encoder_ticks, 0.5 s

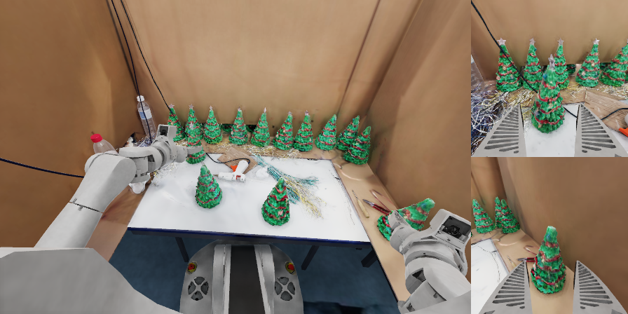R joints -144 5 7 -156 22 -28 -42, 51 -457 128, 63 -62 -46, -70 -71 0, 89. L joints 82 28 4 -114 -35 49 9, 424 232 117, 86 -16 -48, -18 -98 1, 103. Base. Camera -229 28 595, 77 0 -63, 0 -100 0
414,2108,2129,270,2296,1725,1567,89,2985,2370,2098,749,1645,2608,2145,103,0,0,2048

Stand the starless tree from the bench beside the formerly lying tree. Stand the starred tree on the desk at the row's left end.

525,2098,2206,355,2337,1686,1596,90,2888,2343,2170,912,1691,2534,2115,102,0,0,2048
